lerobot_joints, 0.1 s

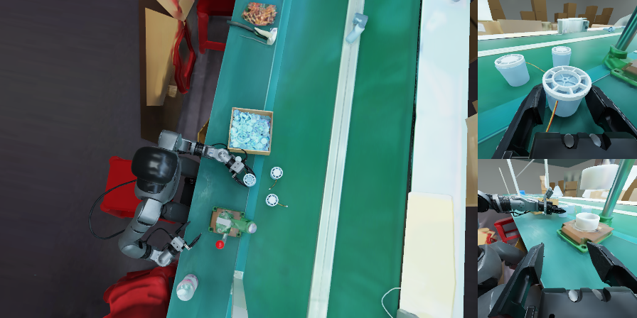R joints 21 -43 13 19 49 -51 68, 138 -176 56, 54 84 -10, 84 -54 0, 66. L joints -7 11 0 0 -3 5 -25, 336 86 34, 86 -48 -19, -49 -87 1, 54. Camera 322 -117 1432, -4 20 -98, 98 20 0
{"right_j1.pos": 21.2, "right_j2.pos": -43.1, "right_j3.pos": 13.0, "right_j4.pos": 18.7, "right_j5.pos": 48.8, "right_j6.pos": -50.7, "right_j7.pos": 67.6, "right_grip.pos": 82, "left_j1.pos": -6.5, "left_j2.pos": 11.3, "left_j3.pos": -0.2, "left_j4.pos": 0.2, "left_j5.pos": -3.2, "left_j6.pos": 5.4, "left_j7.pos": -24.5, "left_grip.pos": 67}

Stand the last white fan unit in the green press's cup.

{"right_j1.pos": 21.2, "right_j2.pos": -43.1, "right_j3.pos": 13.0, "right_j4.pos": 18.7, "right_j5.pos": 48.8, "right_j6.pos": -50.7, "right_j7.pos": 67.6, "right_grip.pos": 83, "left_j1.pos": -6.6, "left_j2.pos": 11.4, "left_j3.pos": -0.4, "left_j4.pos": -0.8, "left_j5.pos": -3.2, "left_j6.pos": 6.4, "left_j7.pos": -24.7, "left_grip.pos": 54}
